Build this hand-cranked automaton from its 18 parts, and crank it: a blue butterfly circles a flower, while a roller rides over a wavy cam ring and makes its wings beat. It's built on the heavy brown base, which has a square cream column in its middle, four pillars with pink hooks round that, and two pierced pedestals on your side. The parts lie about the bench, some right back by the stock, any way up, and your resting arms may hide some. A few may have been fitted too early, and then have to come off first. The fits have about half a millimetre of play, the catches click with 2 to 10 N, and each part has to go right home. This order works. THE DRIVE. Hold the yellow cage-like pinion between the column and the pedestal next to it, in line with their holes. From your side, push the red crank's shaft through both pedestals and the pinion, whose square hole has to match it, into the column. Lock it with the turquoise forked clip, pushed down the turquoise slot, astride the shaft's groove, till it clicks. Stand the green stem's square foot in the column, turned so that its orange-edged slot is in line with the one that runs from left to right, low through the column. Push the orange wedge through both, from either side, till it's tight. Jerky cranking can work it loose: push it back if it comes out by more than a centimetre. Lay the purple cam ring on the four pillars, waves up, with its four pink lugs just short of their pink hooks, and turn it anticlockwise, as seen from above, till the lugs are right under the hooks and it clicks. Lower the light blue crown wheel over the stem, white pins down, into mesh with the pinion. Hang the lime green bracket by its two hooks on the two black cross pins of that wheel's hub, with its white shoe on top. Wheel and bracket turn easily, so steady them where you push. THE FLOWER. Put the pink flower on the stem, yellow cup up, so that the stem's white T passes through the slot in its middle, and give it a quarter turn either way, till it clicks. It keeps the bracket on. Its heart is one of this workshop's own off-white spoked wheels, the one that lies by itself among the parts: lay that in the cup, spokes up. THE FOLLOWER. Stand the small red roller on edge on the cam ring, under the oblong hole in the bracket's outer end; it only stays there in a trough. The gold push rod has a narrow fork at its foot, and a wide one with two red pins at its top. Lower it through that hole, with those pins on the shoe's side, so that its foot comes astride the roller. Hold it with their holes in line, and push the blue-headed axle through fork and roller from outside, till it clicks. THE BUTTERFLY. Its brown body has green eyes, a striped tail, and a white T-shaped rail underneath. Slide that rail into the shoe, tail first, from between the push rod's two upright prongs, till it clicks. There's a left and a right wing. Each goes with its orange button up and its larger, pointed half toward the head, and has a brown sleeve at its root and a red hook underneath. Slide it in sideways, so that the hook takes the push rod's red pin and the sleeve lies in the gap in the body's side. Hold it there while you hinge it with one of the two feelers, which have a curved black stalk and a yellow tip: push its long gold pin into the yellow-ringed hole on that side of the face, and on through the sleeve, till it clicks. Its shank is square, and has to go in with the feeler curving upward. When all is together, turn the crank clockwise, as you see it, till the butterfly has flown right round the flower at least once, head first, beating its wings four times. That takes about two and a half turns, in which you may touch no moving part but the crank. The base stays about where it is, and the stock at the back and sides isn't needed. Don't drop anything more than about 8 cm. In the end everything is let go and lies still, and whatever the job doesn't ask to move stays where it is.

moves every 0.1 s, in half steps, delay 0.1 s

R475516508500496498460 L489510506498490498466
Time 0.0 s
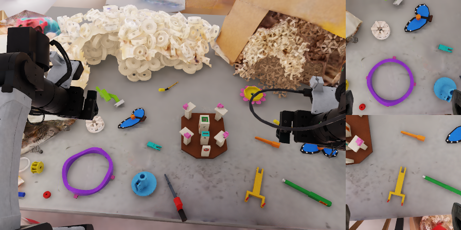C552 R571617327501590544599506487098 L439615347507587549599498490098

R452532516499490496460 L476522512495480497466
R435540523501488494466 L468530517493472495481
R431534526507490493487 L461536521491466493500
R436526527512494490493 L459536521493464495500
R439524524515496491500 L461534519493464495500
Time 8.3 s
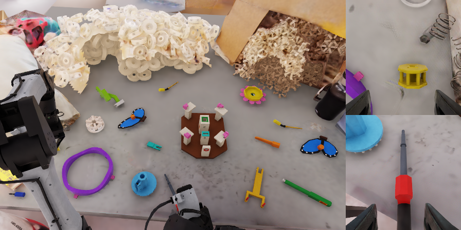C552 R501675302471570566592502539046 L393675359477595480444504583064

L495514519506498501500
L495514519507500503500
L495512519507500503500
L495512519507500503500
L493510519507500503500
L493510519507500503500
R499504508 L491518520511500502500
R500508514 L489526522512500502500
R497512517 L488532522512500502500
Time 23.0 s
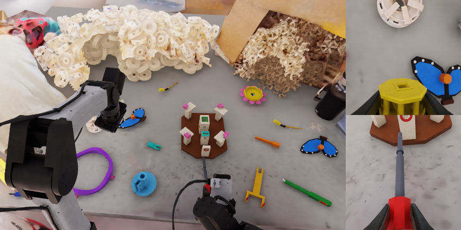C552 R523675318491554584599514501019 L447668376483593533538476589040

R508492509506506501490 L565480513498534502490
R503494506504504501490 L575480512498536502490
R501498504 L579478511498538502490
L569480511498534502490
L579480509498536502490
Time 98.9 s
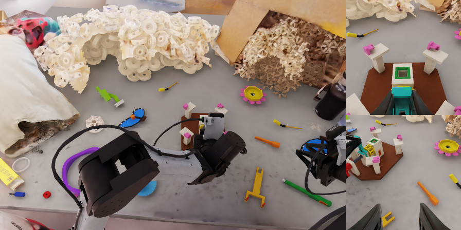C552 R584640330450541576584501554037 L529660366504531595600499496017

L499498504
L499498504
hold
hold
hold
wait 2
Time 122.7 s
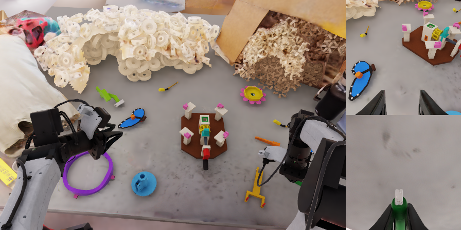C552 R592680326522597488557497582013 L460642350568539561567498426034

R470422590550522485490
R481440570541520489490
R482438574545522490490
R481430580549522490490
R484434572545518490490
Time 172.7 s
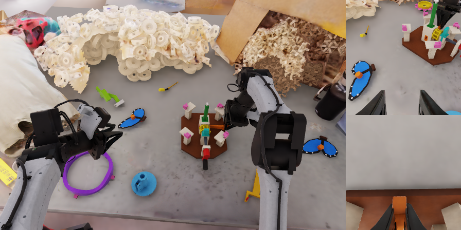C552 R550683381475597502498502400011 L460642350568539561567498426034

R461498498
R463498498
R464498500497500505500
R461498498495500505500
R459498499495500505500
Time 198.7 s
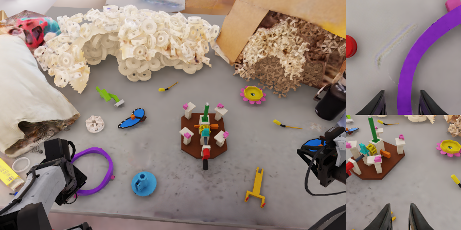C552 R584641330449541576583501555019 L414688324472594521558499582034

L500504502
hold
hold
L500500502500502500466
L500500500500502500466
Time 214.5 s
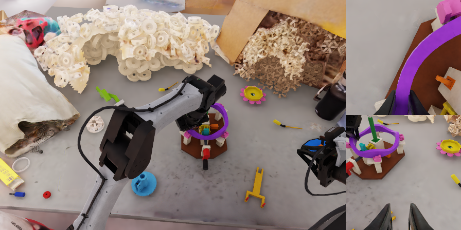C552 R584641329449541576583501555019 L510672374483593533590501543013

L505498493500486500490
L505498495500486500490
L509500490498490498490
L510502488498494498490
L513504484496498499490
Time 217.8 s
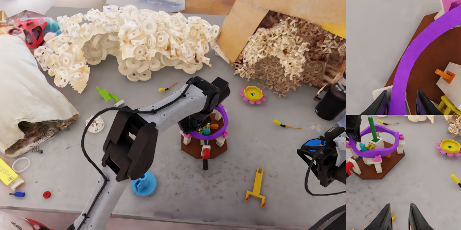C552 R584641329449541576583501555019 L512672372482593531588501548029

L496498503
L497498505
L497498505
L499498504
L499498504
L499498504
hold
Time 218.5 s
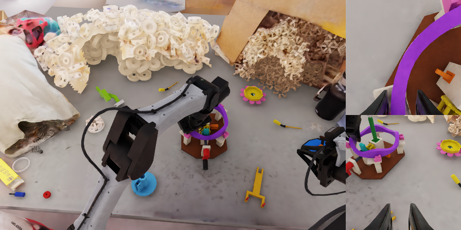C552 R584641329449541576583501555019 L511672372482593531588501548029

hold
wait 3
L501492496
L503484495
L505472491
L508464488
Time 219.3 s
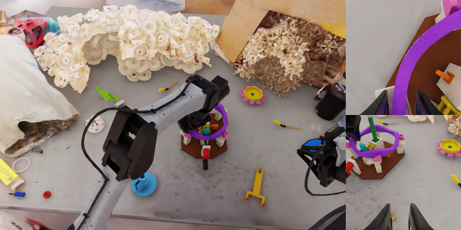C552 R584641329449541576583501555019 L511670373482593531587501548029

L509458482
L509454478
L493444473498504500500
L480436467496510499500
L450422456495524493524
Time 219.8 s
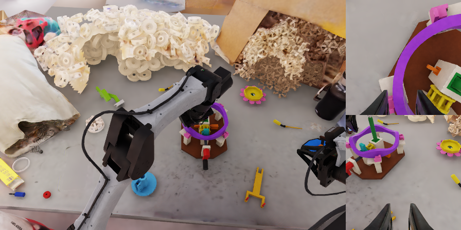C552 R584641329449541576583501555019 L511663371482593531588501548029

L430394447500536486524
L424384446505542479513
L437388460512542474500
L458420466512540478500
L463452460511542482500
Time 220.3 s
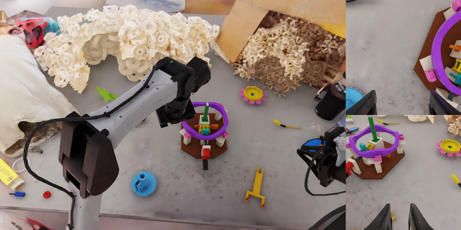C552 R584641329449541576583501555019 L496646360494595531595496531052

L462466454511544484500
L464466457513540484500
L464460457519540483500
L466462455523542480500
L471474460522538484500
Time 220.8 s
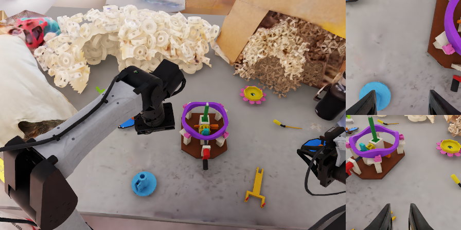C552 R584641329449541576583501555019 L486644349506594532599490509052

L472480456524540484500
L474488456528542483500
L480494463524536486500
L481496461528538485500
L483502460532542485500
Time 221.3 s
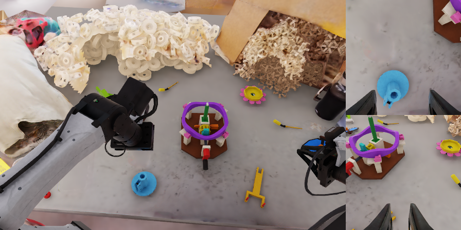C552 R584641329449541576583501555019 L477644338518591538598485489052

L488506467526536487500
L490508467531538489500
L497514468536542488500
L498518474531534491500
L498518474535534490500
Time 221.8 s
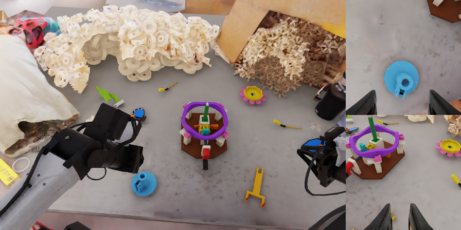C552 R584641329449541576583501555019 L470651327528586542594485468052

L503522479539538489500
L500540476541540491500
L504536477541540493500
L512530490543538493500
L516526497541536493500
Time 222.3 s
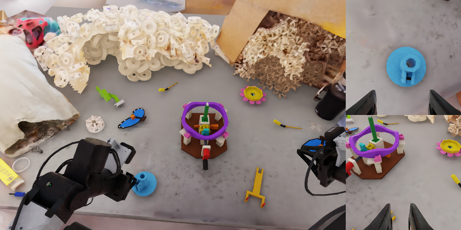C552 R584641329449541576583501555019 L467661319538578549586490449052

L517516503534528494500
L524506512529522493500
L530502519527520491500
L528500520523516492500
L528494522521512490500
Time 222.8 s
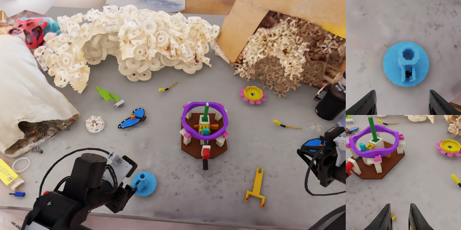C552 R584641329449541576583501555019 L468668318542575551580496441052

L529488526521510490500
L529492526519508491500
L526496524515506491500
L524498524515504491500
L523496527515504491500
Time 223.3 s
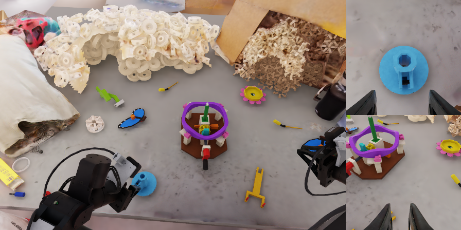C552 R584641329449541576583501555019 L470669320544574551578497438052

L520494523515502491500
L518488521515502491500
L517484517515502491500
L515484516513502492500
L514486514513502492500
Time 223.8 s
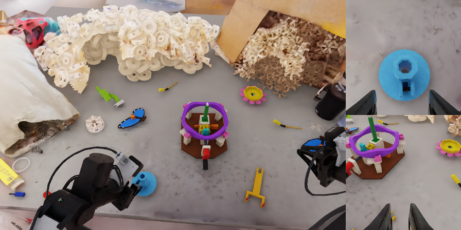C552 R584641329449541576583501555019 L471670321544573552578497437052

L514486514513502492500
L512488512511502492500
L508488511509500494500
L505490507507500495500
L505494503
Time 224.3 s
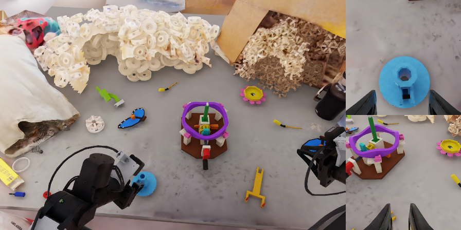C552 R584641329449541576583501555019 L472669323547569555578498437052

hold
hold
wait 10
L500504500
L502506500
L502508502
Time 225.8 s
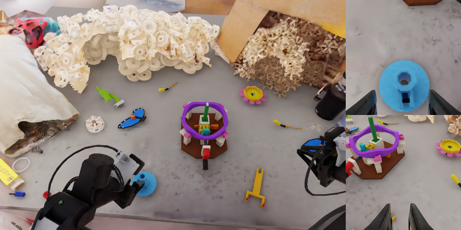C552 R584641329449541576583501555019 L473669323547568556578498437052

L505508505
L506506509
L506502511
L506500513
L504498513
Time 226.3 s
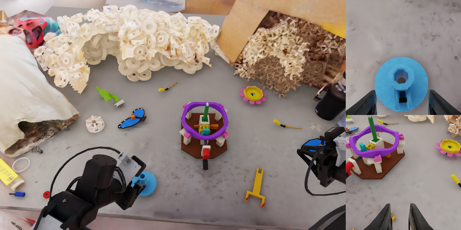C552 R584641329449541576583501555019 L474671322547570554577497436052

L506500513
L504500513
L504500513
L503500516
L503500516
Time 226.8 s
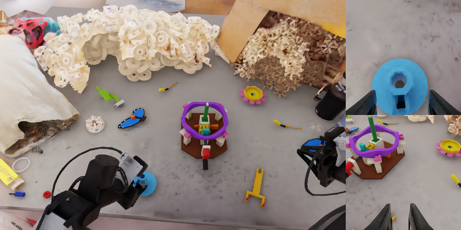C552 R584641329449541576583501555019 L475673323548570553577496436052

L503500516
L503500516
L505498515
L504498513
L504498513
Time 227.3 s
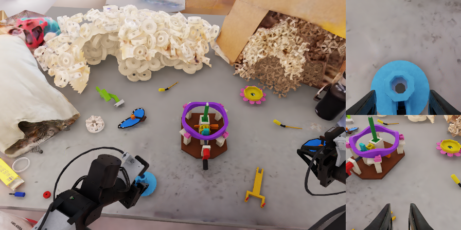C552 R584641329449541576583501555019 L476674324548570553577496436052

L503500516
L503500516
L503500516504496501500
L502498514
L503498516
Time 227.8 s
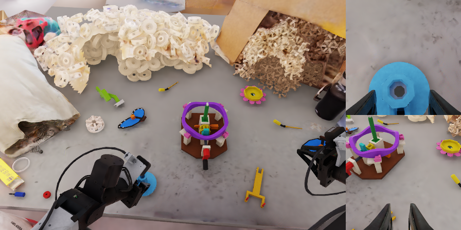C552 R584641329449541576583501555019 L476676325547570553577497436052

L503498516506496499500
L503500516
L504500513
L504498513
L505498515
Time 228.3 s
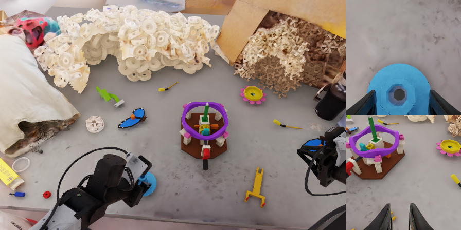C552 R584641329449541576583501555019 L477677325547570553577496436052

L500496514
L500496512
L500492510
L500492510
L500492510
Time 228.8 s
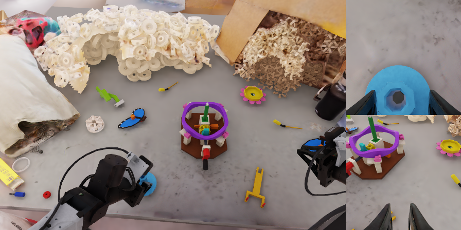C552 R584641329449541576583501555019 L478678326548570553577496436052

L498494511
L499494508
L499494506
L499498504
hold
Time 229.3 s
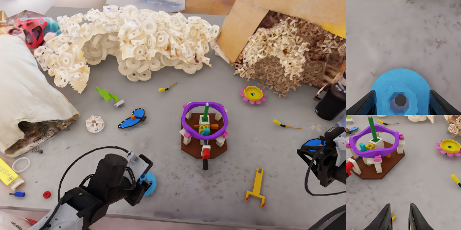C552 R584641329449541576583501555019 L478677327547569555578497437052

hold
L500498500500500500460
L500500500498500500460
L500500500498500500465
L500500500498500500474
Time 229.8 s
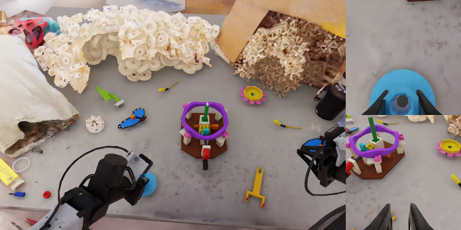C552 R584641329449541576583501555019 L478677327547569556578498437027

L500500498498502500474
L500500498498502500474
hold
hold
hold
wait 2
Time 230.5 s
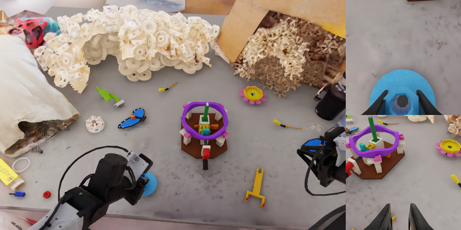C552 R584641329449541576583501555019 L478677327547569555578498437027

L502488498
L502478498
L500466500
L501460504
L508440511
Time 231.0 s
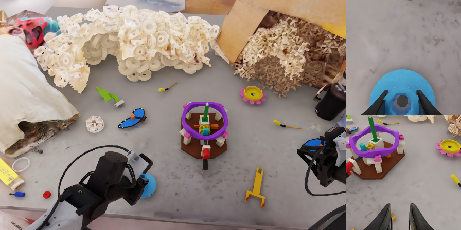C552 R584641329449541576583501555019 L477675326547572552577496436027

L513428518506502499490
L532408535506510499490
L547398549504516501490
L563398560502522502490
L567402562502524502490
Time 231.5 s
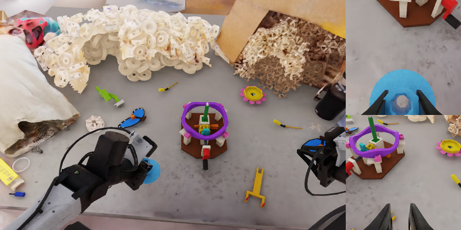C552 R584641329449541576583501555019 L484657334549571550574496433027

L571408563502526502490
L576406564504528501490
L581416570504530501490
L585426569504530501490
L577444560502528500490
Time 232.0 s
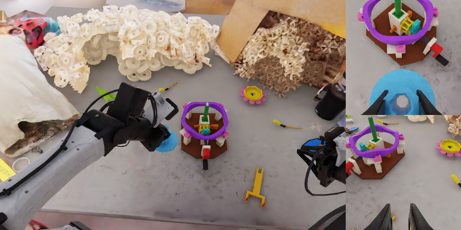C552 R584641329449541576583501555019 L498640350555572542563497422027

L572456553502526500490
L566464546502524500490
L568470545502526500490
L571474547504526497490
L571478549504526497490
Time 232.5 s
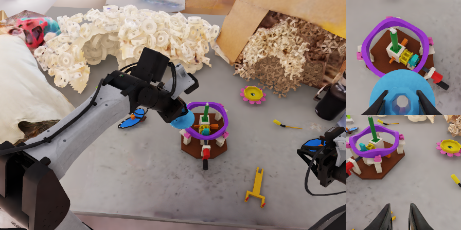C552 R584641329449541576583501555019 L511632363561572534552497415027

L573486549502526498490
L573492547502526498490
L567498539502524498490
L550502522502520500490
L545504513502518498490
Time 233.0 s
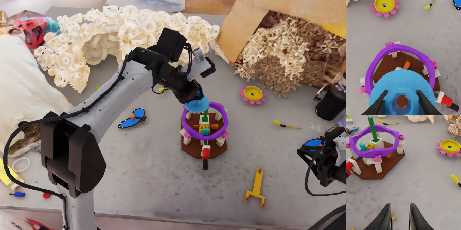C552 R584641329449541576583501555019 L523632375565571527541497409027

L540504510502516498490
L541502513502514498490
L538506512502514498490
L529506505502510498490
L524508500502510498490
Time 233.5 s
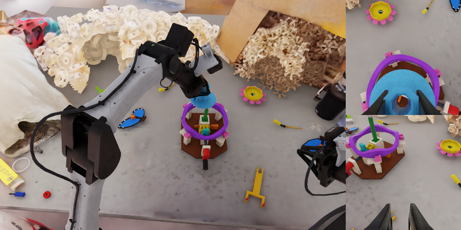C552 R584641329449541576583501555019 L528633378567571523536497407027

L524506500502508498490
L527506504502510498490
L530508507502510498490
L525508504502508498490
L520510499502506498490
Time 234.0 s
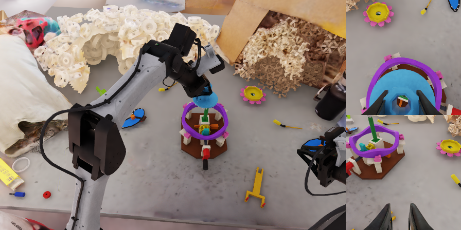C552 R584641329449541576583501555019 L530634380567571521533497406027

L517508493502506498490
L515506493502506498490
L515506493
L515506495
L515506495
L515506495
L513506496
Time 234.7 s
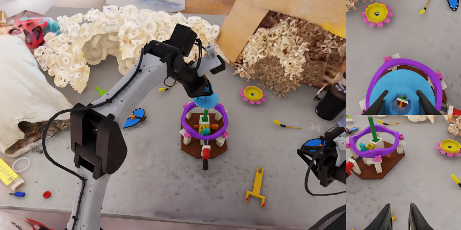C552 R584641329449541576583501555019 L530634379568571520532497405027

L510504498
L505502503
L503500504
hold
hold
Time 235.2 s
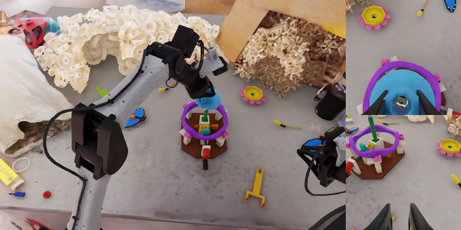C552 R584641329449541576583501555019 L532635379569570520530497405027

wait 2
L500504500
L500508500
L500510500
L500510500
L500504500
